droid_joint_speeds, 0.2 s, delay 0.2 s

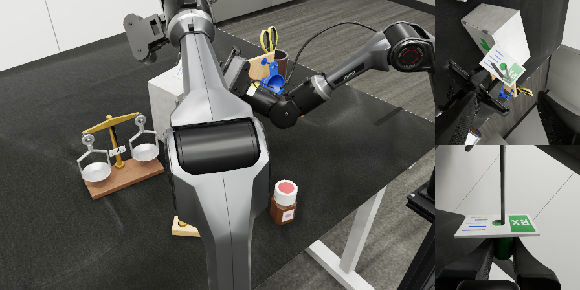R joints 45 119 -73 17 -61 -56, 476 16 271, 87 42 26, 18 -76 62, 20. L joints -26 99 -111 -5 59 -99, 414 67 360, 57 -44 -69, 70 -17 69, 66. Camera -143 470 685, 59 -50 -64, -65 -76 -1

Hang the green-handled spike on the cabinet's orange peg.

[-0.12, -0.29, 0.36, -0.15, 0.05, 0.39, 0.94, 0.07, -0.09, 0.21, -0.06, -0.02, 0.42, 0.38]
